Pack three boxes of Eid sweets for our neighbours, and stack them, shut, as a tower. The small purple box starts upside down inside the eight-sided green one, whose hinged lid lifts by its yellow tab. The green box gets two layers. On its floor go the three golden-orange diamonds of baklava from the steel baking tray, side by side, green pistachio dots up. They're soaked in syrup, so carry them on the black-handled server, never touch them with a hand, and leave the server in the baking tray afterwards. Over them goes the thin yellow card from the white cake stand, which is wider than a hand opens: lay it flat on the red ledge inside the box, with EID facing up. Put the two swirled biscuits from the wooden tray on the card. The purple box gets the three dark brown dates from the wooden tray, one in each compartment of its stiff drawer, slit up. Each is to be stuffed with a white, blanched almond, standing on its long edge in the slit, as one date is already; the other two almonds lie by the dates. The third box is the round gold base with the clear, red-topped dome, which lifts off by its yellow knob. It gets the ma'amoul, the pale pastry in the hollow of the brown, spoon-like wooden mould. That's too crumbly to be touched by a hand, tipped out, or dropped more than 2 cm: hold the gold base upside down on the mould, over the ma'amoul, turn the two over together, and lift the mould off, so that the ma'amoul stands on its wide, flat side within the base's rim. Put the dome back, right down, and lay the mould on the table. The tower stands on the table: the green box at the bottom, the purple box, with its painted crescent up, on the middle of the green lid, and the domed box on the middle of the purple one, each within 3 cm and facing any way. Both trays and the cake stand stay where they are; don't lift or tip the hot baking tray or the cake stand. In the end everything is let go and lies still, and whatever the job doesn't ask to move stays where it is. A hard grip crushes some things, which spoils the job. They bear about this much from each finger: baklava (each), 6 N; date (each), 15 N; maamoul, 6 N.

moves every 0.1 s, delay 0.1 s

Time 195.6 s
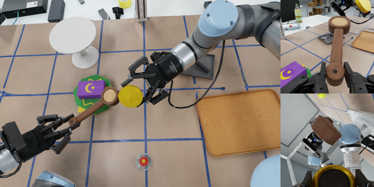C566 R483620301419510442550563441070 L441643290576527559562496422031

R467476522445508475490 L503498501505499492490
R461488515450507478490 L501499501502499496490
R460504503464505484490
R460516494475503489490
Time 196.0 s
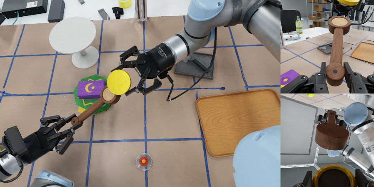C566 R476614306416501446554518418070 L443642290577517561562495422031

R463523488486501494490
R466527484492500497490
R475522486496500498490
R483515490
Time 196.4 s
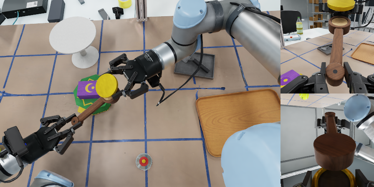C566 R467619305415498447553501415070 L443642290577516561563495422031

R491509494
R495504496
R498502498
R499501498
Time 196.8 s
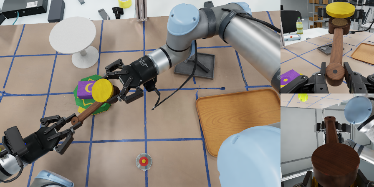C566 R464622303415499447553500415070 L443642290577516561563495422031

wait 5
R502504501
R504508502
R506511503500500501490
R506513504
R505513504
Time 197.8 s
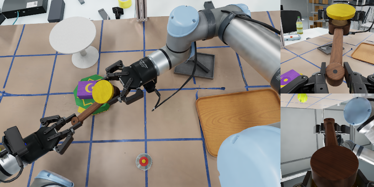C566 R464623303415498447553500415070 L443642290577516561563495422031

R504512504
R503510504
R503509503
R502506504497500499490 L500500500498500498490
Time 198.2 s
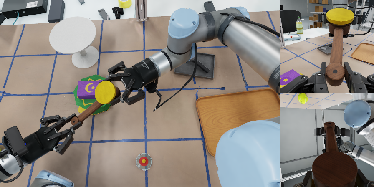C566 R465626303415498447553500415070 L443642290577516561563495422031

R500505504494500498490 L500500500496500497490
R499504505491500496490 L500500499493500495490
R498502506489500495490 L500500499491500494490
R497502507487500493490 L500500499488500493490
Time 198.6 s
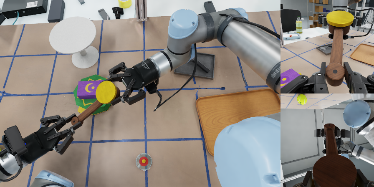C566 R466627304415497447553496415070 L443642290578516561563491423031

R497502507486500492490 L500500499486500492490
R496503508484500491490 L500500499484500490490
R495504509482500489490 L501500499482500489490
R495505510478500488490 L501500498479500487490
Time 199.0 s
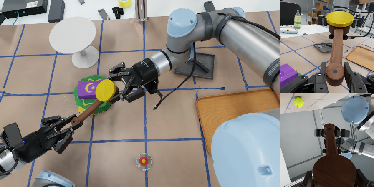C566 R465627305415496447552483416070 L443642290579517559562478424031

R494506511475500486490 L501500498476500486490
R494508512471501484490 L501500498472500483490
R493509513468501482490 L501500498469500482490
R493512513465501480490 L501499498466500479490
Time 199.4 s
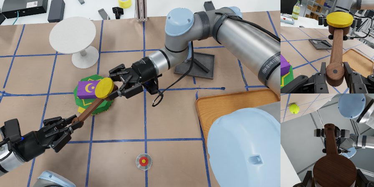C566 R464628308414495448549461422070 L443642289581519556558457431031

R493514513462501478490 L501499498463500477490
R493516513458501476490 L501498497459500475490
R494518512456501474490 L501498497457500473490
R494520511453501472490 L501497497454500472490
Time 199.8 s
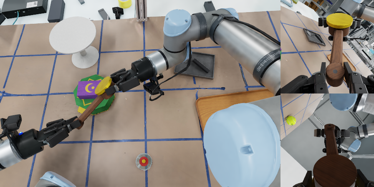C566 R462631311413495451539431439070 L443642289585519550547428448031

R495522510451502470490 L501497498452500470490
R496524508449501469490 L501497498449501469490
R497526506448501468490 L501496498448501468490
R499525503447501467490 L501496499447501468490
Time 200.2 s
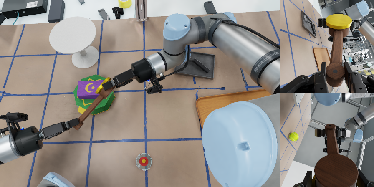C566 R461636313412497453518406472070 L444641288589516542526405482031

R500525501447501467490 L501496499447501467490
R502524498447501467490 L501496500447500468490
R503523496447500467490 L500496500447500468490
R505522493449500468490 L500496501448500469490
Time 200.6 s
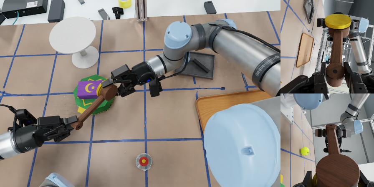C566 R461643313411501454488403521070 L444640288593507536496405531031

R506520491450500469490 L499496501450500469490
R507518490453500470490 L499496501452500471490
R508516489455500472490 L499496501455500472490
R508513488458500474490 L499497502458501474490
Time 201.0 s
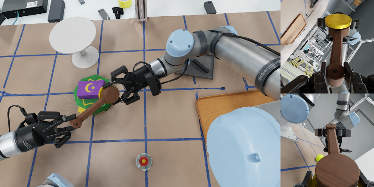C566 R462647311412504453467422553070 L444639288594499535476426562031

R508511488460500475490 L499497502460500475490
R508509488464500477490 L499498502464500477490
R508507489467500479490 L499498502467500479490
R508505490471501482490 L499498502471500481490
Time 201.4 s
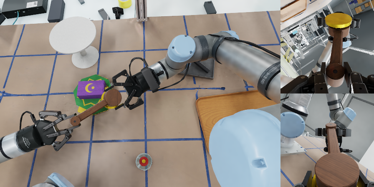C566 R463650308413506451454452575070 L443638288593492536464457583031

R507504491474501484490 L499499501474500483490
R506502492477501486490 L499499501477500486490
R505502493480500487490 L499499501479500488490
R505501494483500489490 L499500501482500489490
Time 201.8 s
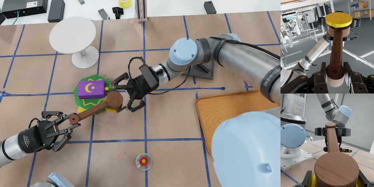C566 R465651306414507449449478583070 L443638289591487538460482590031

R504501495485500490490 L499500501484500491490
R504500495487500492490 L499500501487500492490
R504500496488500493490 L499500501488500493490
R503500497492500495490 L499500501492500494490
